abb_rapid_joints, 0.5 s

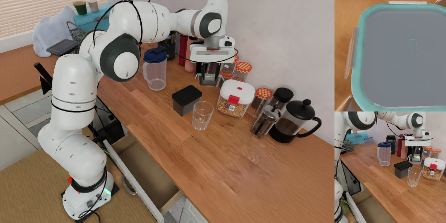R joints 12 26 -19 -78 -3 101 7, 672 -72 329, -10 -18 -98, 57 -82 9, 51. Camera 19 -422 865, 47 47 -74, 71 -71 0
MoveAbsJ [11.8,26.3,-18.6,-77.8,-3.4,101.0,7.1], vmax, fine, tool0;
g_MoveTo 51.1;

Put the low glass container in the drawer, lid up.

MoveAbsJ [12.0,21.2,-18.4,-77.2,-4.9,95.7,6.8], vmax, fine, tool0;
g_MoveTo 11.0;
